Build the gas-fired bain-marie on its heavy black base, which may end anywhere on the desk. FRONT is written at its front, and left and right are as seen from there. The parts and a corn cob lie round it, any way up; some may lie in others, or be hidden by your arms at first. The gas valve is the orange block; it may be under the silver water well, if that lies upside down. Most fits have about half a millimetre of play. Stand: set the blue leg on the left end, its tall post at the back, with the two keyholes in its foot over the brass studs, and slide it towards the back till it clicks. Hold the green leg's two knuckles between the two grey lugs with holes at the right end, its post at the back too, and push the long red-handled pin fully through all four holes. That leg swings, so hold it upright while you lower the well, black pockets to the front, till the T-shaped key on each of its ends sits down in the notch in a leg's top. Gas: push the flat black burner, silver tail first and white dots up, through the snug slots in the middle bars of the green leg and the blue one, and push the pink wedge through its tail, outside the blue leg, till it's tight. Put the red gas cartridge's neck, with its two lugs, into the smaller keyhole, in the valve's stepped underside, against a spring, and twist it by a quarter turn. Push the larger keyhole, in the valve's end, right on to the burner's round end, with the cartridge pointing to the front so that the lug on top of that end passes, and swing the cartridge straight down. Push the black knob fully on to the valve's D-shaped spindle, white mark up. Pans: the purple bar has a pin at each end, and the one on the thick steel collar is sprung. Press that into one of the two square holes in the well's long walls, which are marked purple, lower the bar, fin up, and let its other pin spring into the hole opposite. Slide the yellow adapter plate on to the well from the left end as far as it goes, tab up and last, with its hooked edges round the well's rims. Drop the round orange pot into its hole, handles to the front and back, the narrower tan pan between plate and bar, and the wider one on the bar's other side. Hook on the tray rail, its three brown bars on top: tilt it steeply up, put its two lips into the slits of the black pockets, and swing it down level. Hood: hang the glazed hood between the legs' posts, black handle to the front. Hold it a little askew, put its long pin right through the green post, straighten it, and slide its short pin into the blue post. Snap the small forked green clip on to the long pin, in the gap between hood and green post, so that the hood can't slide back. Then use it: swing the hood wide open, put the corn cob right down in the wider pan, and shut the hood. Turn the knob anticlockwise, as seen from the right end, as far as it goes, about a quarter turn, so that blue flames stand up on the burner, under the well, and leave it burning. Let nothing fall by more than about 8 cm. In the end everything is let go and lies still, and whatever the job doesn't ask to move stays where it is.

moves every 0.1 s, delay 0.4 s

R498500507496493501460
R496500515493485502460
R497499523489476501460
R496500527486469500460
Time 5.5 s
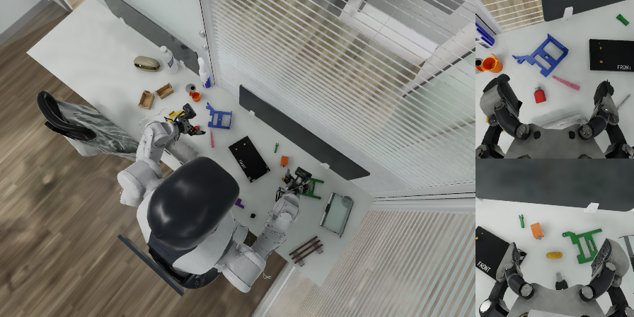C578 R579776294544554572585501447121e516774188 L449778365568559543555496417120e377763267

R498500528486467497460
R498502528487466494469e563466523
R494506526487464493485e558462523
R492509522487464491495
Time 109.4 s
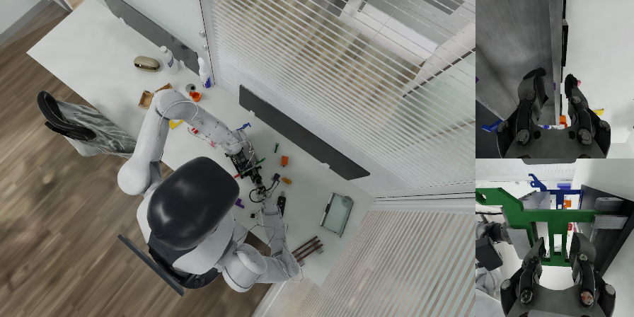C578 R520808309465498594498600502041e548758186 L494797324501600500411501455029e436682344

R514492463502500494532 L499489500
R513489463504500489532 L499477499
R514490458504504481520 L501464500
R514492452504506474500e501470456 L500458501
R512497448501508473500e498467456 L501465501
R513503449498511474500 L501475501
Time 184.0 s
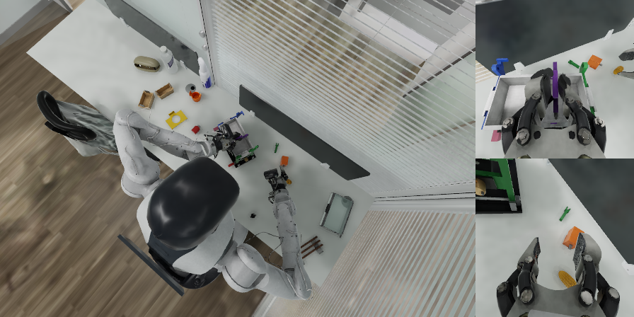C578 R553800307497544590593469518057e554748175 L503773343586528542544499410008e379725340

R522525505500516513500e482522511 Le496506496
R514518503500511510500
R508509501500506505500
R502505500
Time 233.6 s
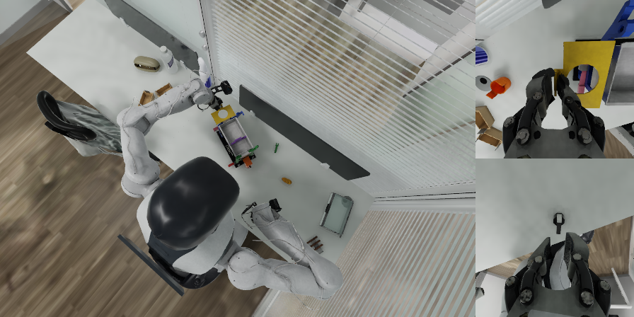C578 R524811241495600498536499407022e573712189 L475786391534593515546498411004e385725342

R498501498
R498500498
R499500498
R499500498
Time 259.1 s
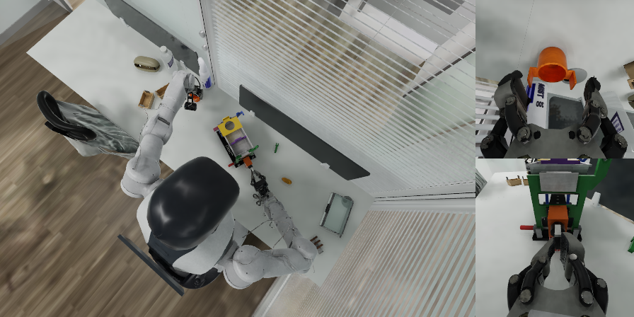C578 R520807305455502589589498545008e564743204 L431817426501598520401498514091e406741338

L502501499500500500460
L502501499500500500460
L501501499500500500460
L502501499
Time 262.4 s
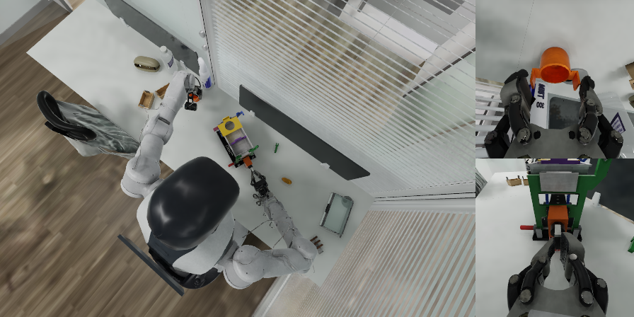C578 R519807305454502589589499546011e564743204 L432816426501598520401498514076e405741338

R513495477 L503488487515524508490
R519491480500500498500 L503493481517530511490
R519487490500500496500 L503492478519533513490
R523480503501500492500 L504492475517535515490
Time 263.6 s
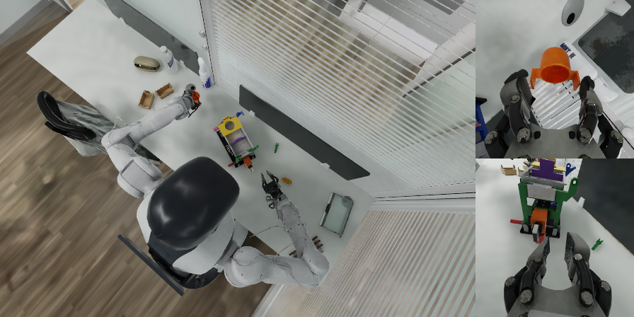C578 R536795302454509588586482547025e570730194 L436795410519571568474437573076e362732322

R517486509501500494500 L510487477519533514490
R520484511500500492500 L514485475519533515490e493479495
R527479514501500489500 L517486472520534518490e477523468
R524479513502500490500 L523476471523535518490e466543454
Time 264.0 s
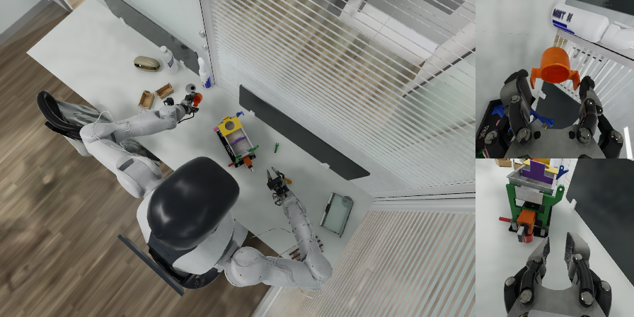C578 R543788306455513588584473547025e571726192 L440788402544557570520418554076e354712323

R519485510501501493500 L532464470526539518490e465545452
R510493505500501496500 L530466470524534517490e466548453
R505497502 L527469473521529515490e468551455
R502500501 L527471475518526513490e471552459
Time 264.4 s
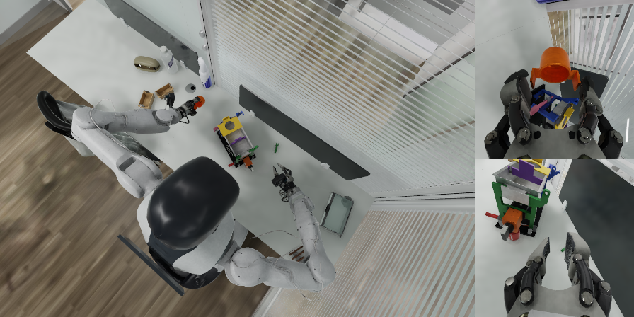C578 R551781310456517588580462547025e572723191 L444785395557552563548416525076e356696328

L527472476517525511490e474551463
L536469470518532513490e480547471
L544465463520540516490e487541481
L549466462520547518490e498530497
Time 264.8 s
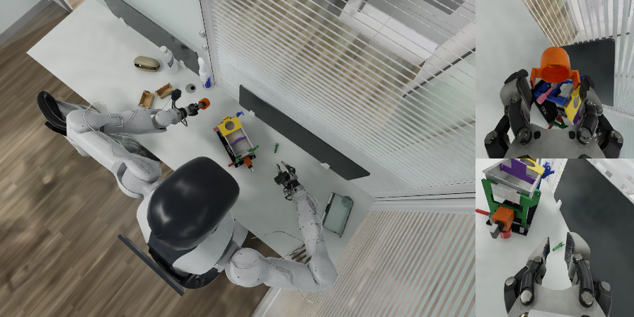C578 R553780311457518588579460547025e572721191 L451778387567551554564423493076e353695324

L549469462519552520490e510517514
L545475468519554522490e524499530
L535479482517548520490
L524490492512538518490
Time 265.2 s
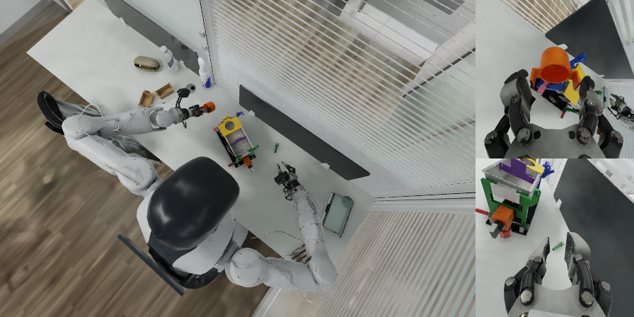C578 R553780311457518588579460547025e572721191 L460771378575554538566436460076e352697323

L519498492510535518490e549463536
L519498495512534518490e555456532
L513501497515536521490e560457526
L515500500516534520490
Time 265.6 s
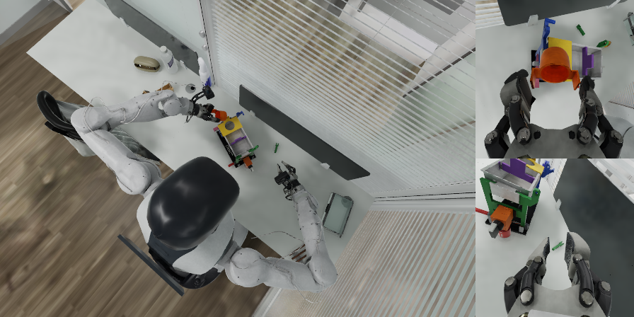C578 R553780311457518588579459547025e572721191 L473766367568573498534466413076e363694333

L514504498516532520490
L514505498516532519490
L514506497515533519490
L513508498514532520490
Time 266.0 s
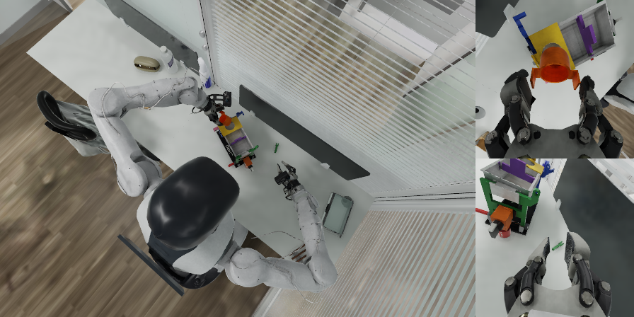C578 R553780311457518588579459547025e572721191 L479767364541590485493487401076e385682344

L513508498514532520490
L512508499512528518490
L510508498510523516490
L507506499507516511490
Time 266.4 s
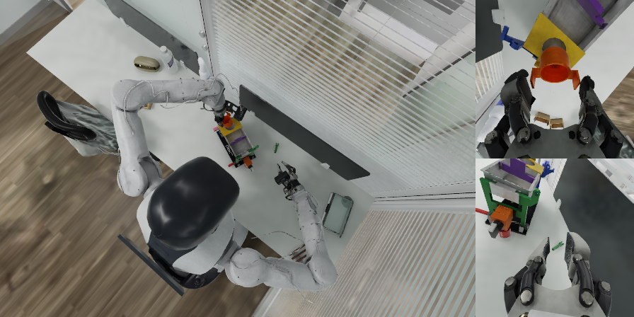C578 R553780311457518588579459547025e572721191 L484769364508600496450500414076e408675346

L505504498504511507490
L502502500502505504490
L501501499
L500501499
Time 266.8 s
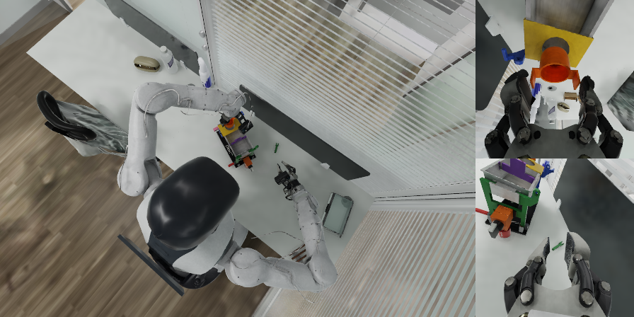C578 R553780311457518588579459547025e572721191 L487772364487598512424498435076e425673344

hold
hold
L500502497500502500490
L500504495
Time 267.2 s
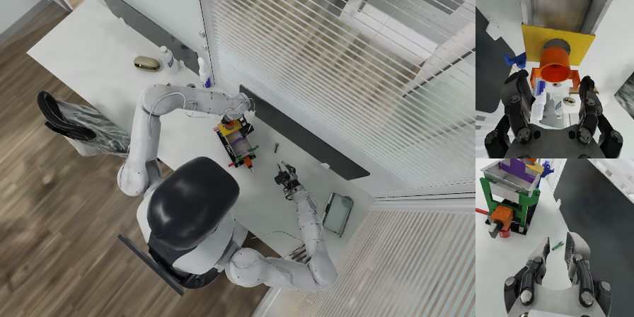C578 R553780311457518588579459547025e572721191 L488772365484598514421497438076e428673344

L501505493499503500490
L501505494500503500490
L500503496
L500501497
hold
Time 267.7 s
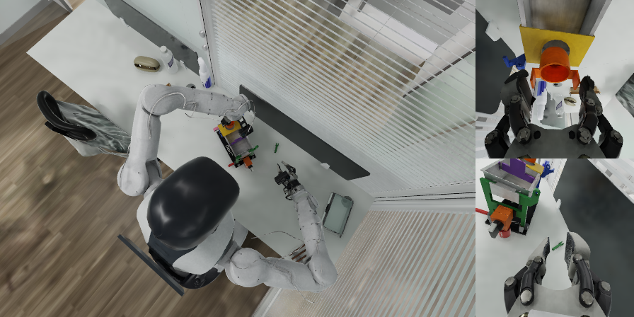C578 R553780311457518588579459547025e572721191 L488773364484598515420497440076e428674344

hold
L501500498
L502500498
L502500498
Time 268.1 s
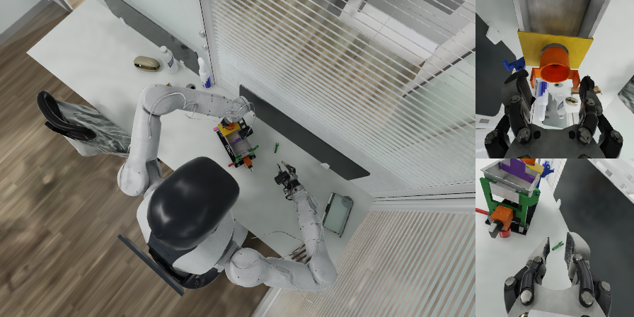C578 R553780311457518588579459547025e572721191 L488774363485598516419497441076e428674344

L501500498
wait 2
L501503499
L501505499
L501506499
L501506500
L501506500
L500506499
L501506499
L501506499
L501506499
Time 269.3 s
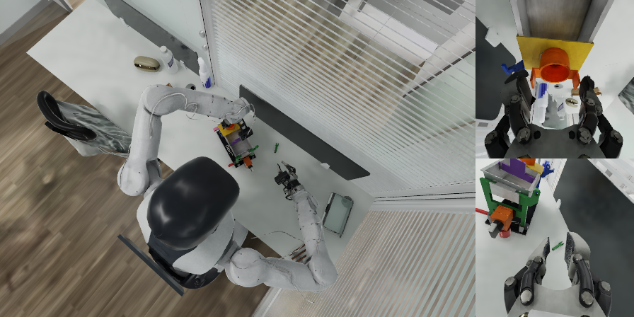C578 R553780311457518588579459547025e572721191 L488777363485598516419497441076e429675344

L500506499
L500507499e505498498
L501507499e506498497
L500505500
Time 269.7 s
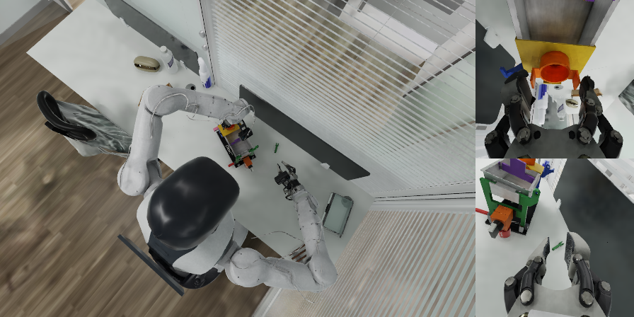C578 R553780311457518588579459547025e572721191 L488779363485598516419497441076e430677344

L500506500
L500507500
L500507499
L500506499
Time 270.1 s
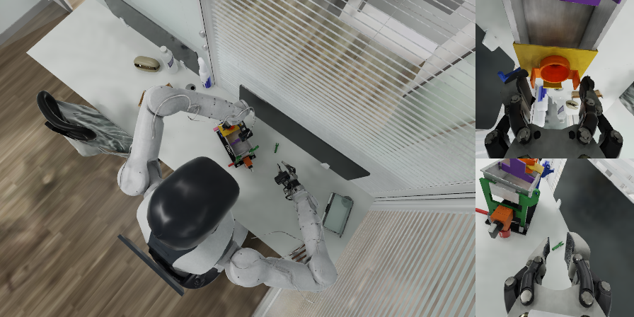C578 R553780311457518588579459547025e572721191 L488781363485598516419497442076e431677344

L500506500
L500504500
L500502499e504497498
Le504497498
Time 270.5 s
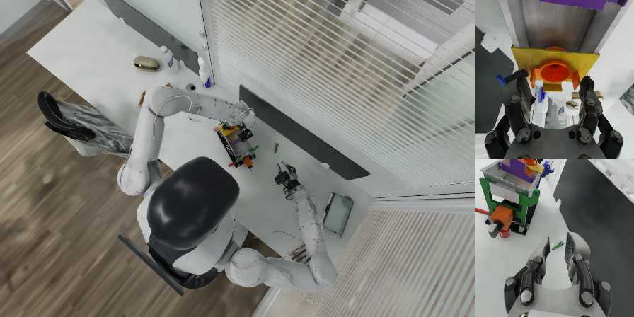C578 R553780311457518588579459547025e572721191 L488783363485598516419497442076e431678344

L500500500
hold
hold
hold
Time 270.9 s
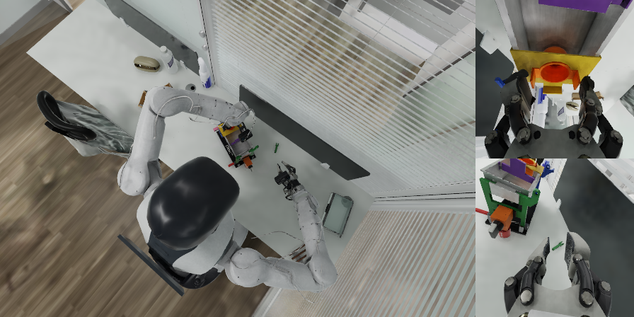C578 R553780311457518588579459547025e572721191 L488784363485598516419497442076e432678344

L500500499500500500515
L500500500500500500515
L500500500500500500512
hold
hold
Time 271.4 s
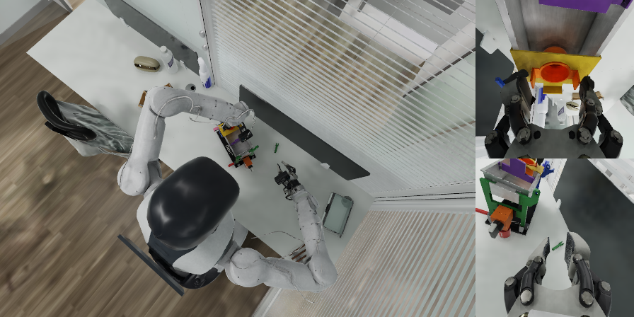C578 R553780311457518588579459547025e572721191 L488784363485598516419497442076e432678344

hold
hold
hold
hold
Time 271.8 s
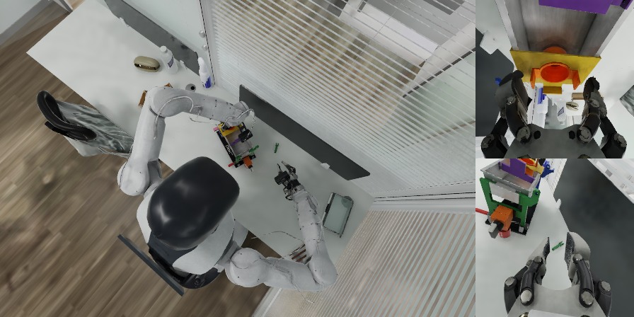C578 R553780311457518588579459547025e572721191 L488784363485598516419497441089e432677344

L502486498
L504472495
L500471500500501499500
L494478504500502497500
L481490512500502495460
L474498517499503493460
L473502515499502493460
L477502511499501493465
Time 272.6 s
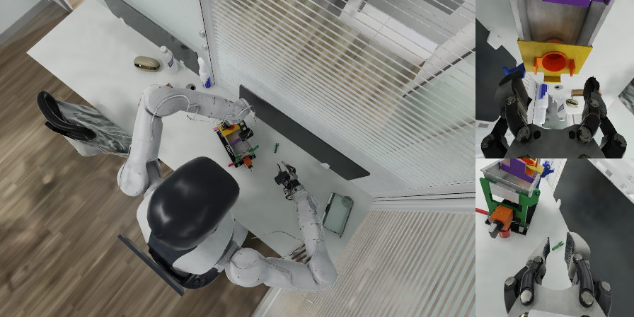C578 R553780311457518588579459547025e572721191 L487775363486598516418498442089e427673343

L479503510500501492477
L476504512500500491490
L463508518501500489500
L451512526503500487500e426524488
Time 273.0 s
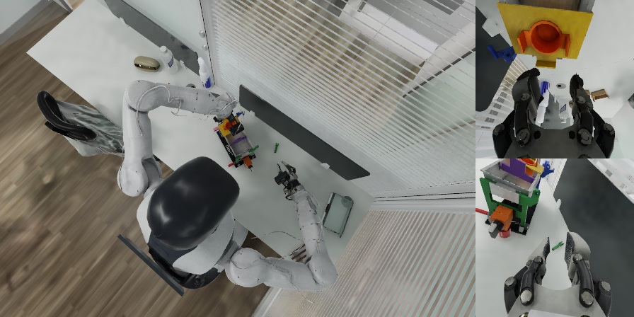C578 R553780311457518588579459547025e572721191 L478775369496599516416506446032e410675346

L442518528504501489500e426529481
L440520528505502491500
L439522528504502495500
L439523529503503498500
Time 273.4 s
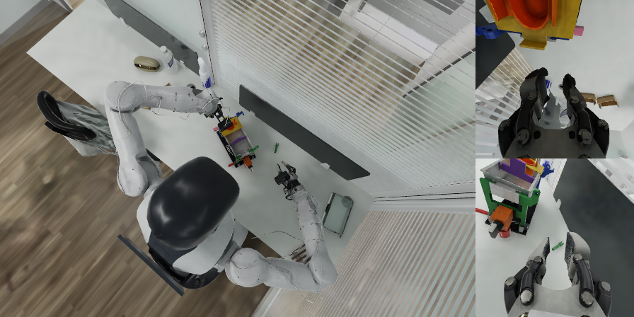C578 R553780311457518588579459547025e572721191 L464777378512597520417521448023e388682344

L440523531502504502500
L439523532502504505500
L446519529502503507500
L451517525502501507500
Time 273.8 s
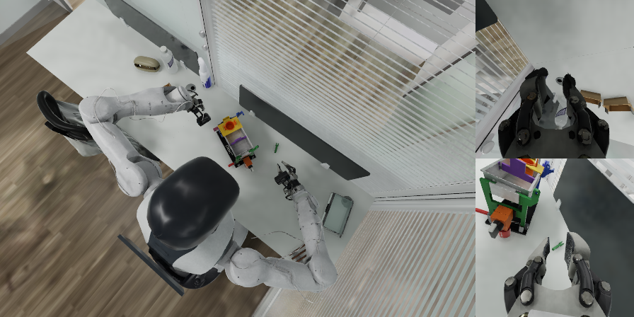C578 R553780311457518588579459547025e572721191 L440786391521594526416531456023e366692336

L465512519502500506500
L473510512501499506500
L476509512501500506500
L473510514502499507500
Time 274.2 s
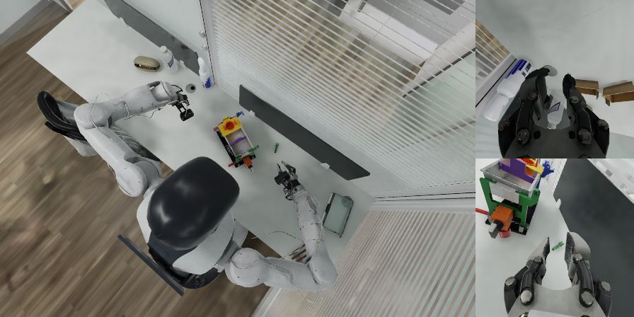C578 R553780311457518588579459547025e572721191 L419793403515595528411526463023e361695332

L458515521505496513500
L446518528509494519500e513504511
L443520528511491520500e515509512
L447521524512489519500
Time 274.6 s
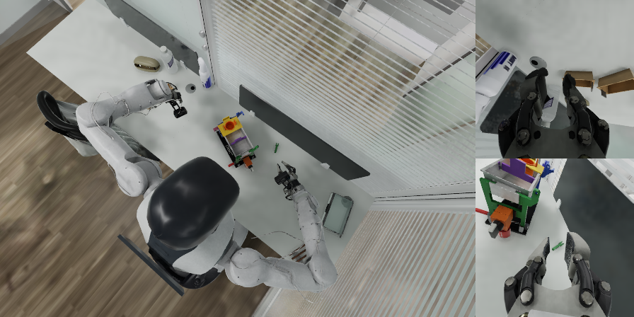C578 R553780311457518588579459547025e572721191 L408797408507595530409519462023e363695334

L459517517511490514500
L469513511509491510500
L478510508507493506500
L483508507506495505500
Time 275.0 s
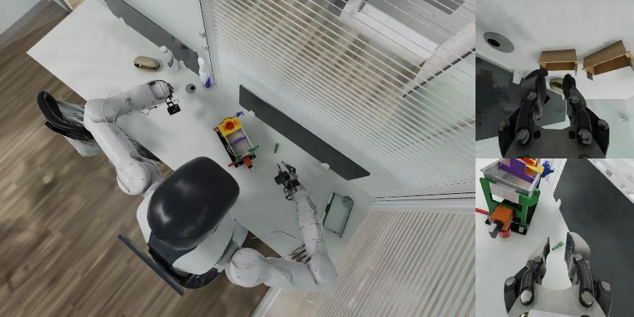C578 R553780311457518588579459547025e572721191 L386804420478587544412502452023e368697338

L490504503503497503500
L496501501
L499500501
hold
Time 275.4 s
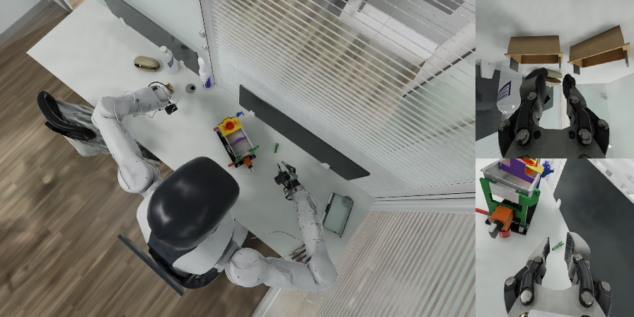C578 R553780311457518588579459547025e572721191 L376808424464578551418499443023e373700342

hold
hold
hold
L496506504
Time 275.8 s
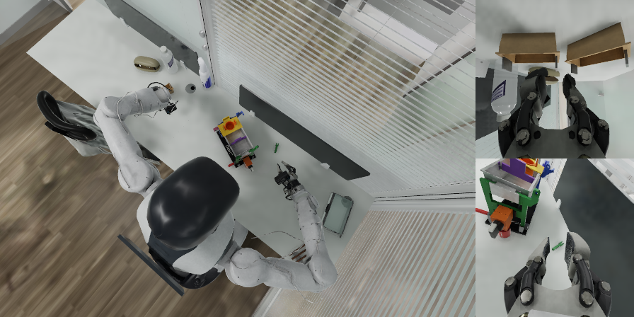C578 R553780311457518588579459547025e572721191 L376808425463578551418499442023e375701343

L492512507
L493509505
L493508504
L494509505
L494509505
L495507504
L496506503
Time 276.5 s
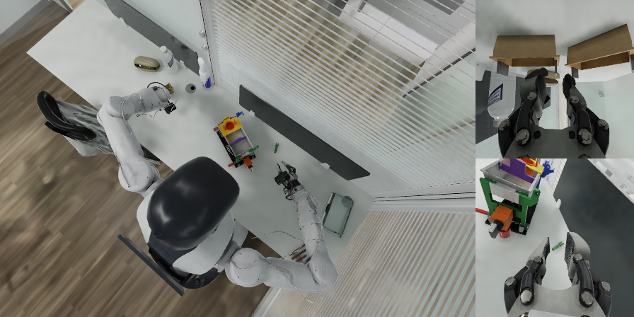C578 R553780311457518588579459547025e572721191 L374812427463578551418499442023e378703344

L496505503
L497505503
L498505503
L498505503
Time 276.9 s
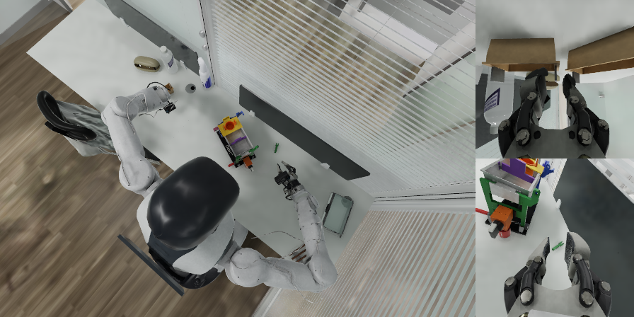C578 R553780311457518588579459547025e572721191 L372815429463578551418499442023e380706345

L498503502
L499501500500501500477
L500500499500501500477
L499500499500500500489
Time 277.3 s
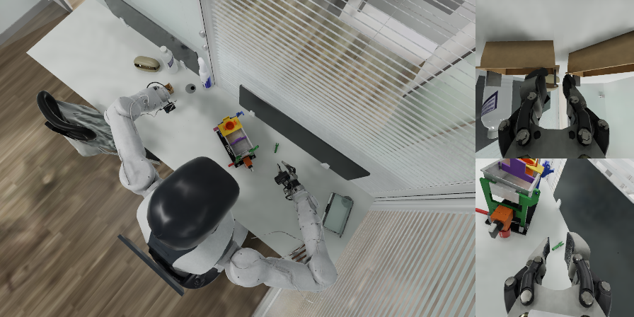C578 R553780311457518588579459547025e572721191 L371817430463578551418499442023e382707346

hold
hold
hold
hold
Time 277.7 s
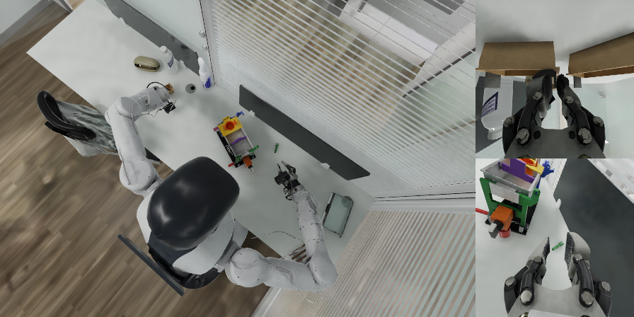C578 R553780311457518588579459547025e572720191 L371817431463578551418499443003e382707345

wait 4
R489494497493496501500 L500487500
R478488495487493502500 L500473500
R467476494483491502500 L507469498500503499497
R458472491478489501500 L514473493499506498497
R461470493481489501500 L526481481497512497497
R467473495485490501500 L535486473495518496497
R477483497489493501500 L547488462493524494497
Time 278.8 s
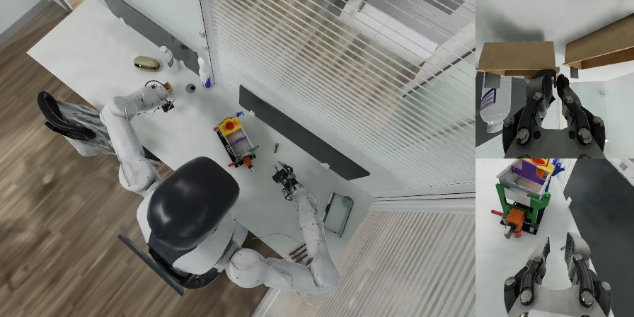C578 R545777309449533579575472560025e573717191 L371809430463577552417498444004e376703343

R484488498493495500500 L554485457493527494497
R480487496489494500500 L558484453493528493497
R469482493484491501500 L558483454493528493497
R468480494485490501500 L557482455493528493497
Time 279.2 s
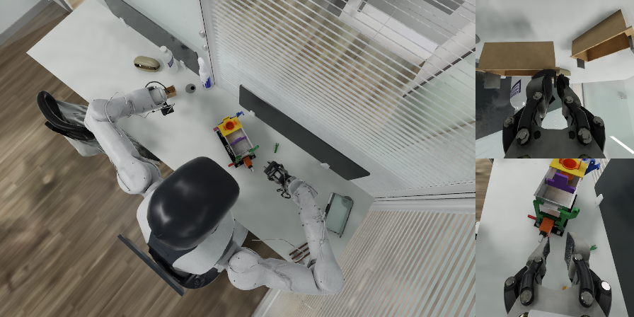C578 R531768306438549562566490574025e574710193 L383803419479582553405497468004e363699334

R473483495486492501500 L556481455493528493497e490495486
R481487496489494500500e499489520 L554483454493528494497e495488494
R485490497492495500500e499493516 L551486452493530496497
R476485495487493501500 L551486452493530496497
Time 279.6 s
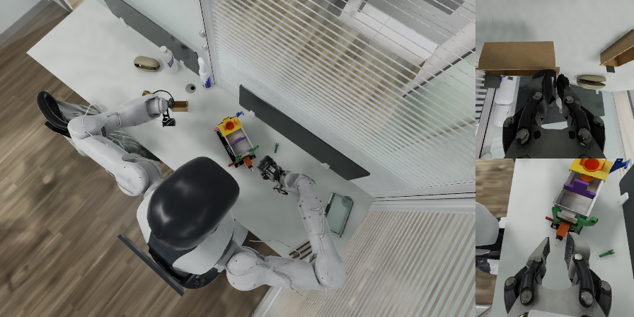C578 R520762304432559544558508581025e575705200 L406797399508589546401503510004e351702321

R466480492481490501500 L551484453493529496497
R465478493481489501500 L553484454493529496497
R469481494482490500500 L554483455494530495497
R478486496487493500500e490494529 L553483454494530495497
